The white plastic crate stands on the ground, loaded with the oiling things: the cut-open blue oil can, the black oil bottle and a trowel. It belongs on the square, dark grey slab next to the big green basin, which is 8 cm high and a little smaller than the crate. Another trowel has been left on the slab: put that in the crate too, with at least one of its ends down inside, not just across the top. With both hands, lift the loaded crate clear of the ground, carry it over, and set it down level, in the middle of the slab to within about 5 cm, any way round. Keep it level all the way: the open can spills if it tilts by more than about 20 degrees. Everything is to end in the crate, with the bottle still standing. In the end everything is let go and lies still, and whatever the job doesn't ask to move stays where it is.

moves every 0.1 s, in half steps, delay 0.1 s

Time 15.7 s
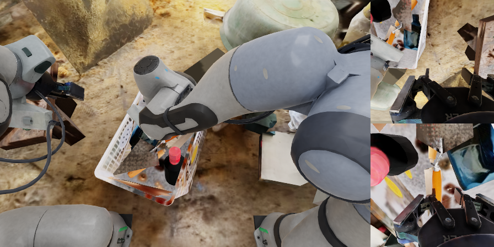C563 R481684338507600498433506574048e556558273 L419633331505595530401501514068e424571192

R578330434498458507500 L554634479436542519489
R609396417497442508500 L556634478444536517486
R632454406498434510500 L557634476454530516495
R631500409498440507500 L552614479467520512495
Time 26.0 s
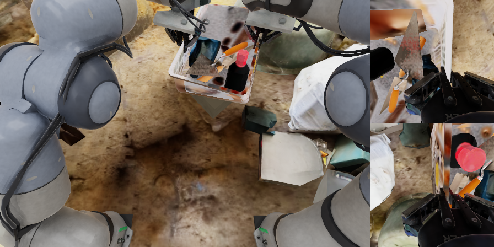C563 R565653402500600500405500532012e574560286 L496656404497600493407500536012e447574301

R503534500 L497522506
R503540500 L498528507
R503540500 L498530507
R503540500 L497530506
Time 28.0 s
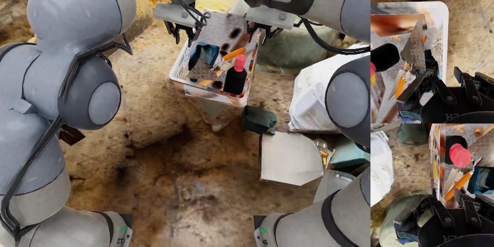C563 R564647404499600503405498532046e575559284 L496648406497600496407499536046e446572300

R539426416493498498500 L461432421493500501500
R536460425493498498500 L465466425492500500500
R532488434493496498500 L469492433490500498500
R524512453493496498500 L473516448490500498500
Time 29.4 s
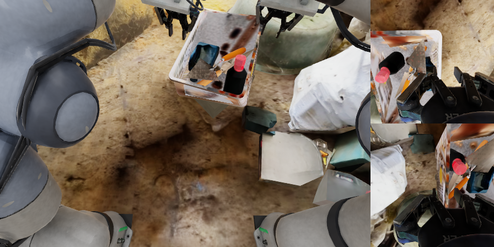C563 R568631393500600502406499534046e577554272 L492632395496600496407498536046e443564290

R512516486494494500500 L490520487
R510514488494494500500 L495514491
R510512488496494498500 L499508496
R510512488496494498500 L502506496
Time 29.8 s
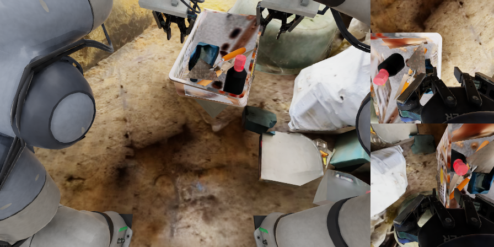C563 R569631393500600502406499534046e577554272 L490634394497600494406500534046e442563289

R509512489496494498500 L500506497
R507512487496494501500 L500508497
R507512487496494501500 L500508497
R507512487496494501500 L500508497
R507512487496494501500 L501508499
R507512487496494501500 L501506499
R506512489 L501506499
R503508492 L501504499
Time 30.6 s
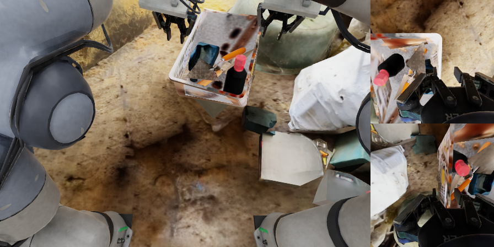C563 R570632392500600501405500533046e577554272 L490635394497600494406500534046e442563289

R497504494 L501504499
R494500497 L501504499
R494498497 L501504499
R494498497 L500504500
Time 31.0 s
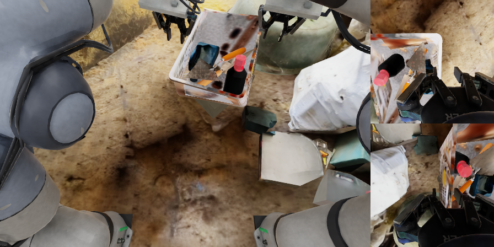C563 R570633392500600500405500532046e577554272 L490635394497600494406500535046e442563289

R494498497
R494498497
R494498497
R494498497
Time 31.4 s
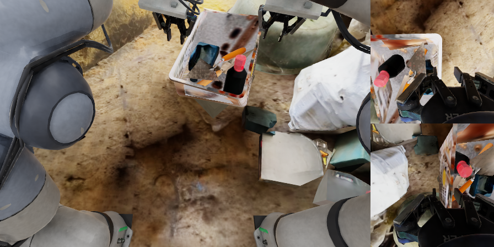C563 R570633391500600500405500532046e577554272 L490635393497600493407500536046e442563289

R493498498
R493500498
R494500500
R494502500
R494502500
R494502500
R494502500
R494502500
R497500500
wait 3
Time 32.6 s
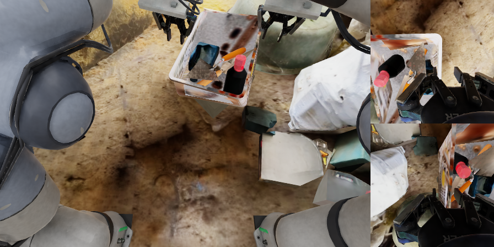C563 R570633391500600500405500532046e577554272 L490635393498600493407500536046e442563289

hold
hold
hold
hold
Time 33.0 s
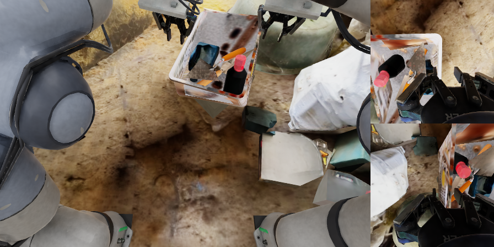C563 R570633391500600500405500532046e577554272 L490635393498600493407500536046e442563289

done
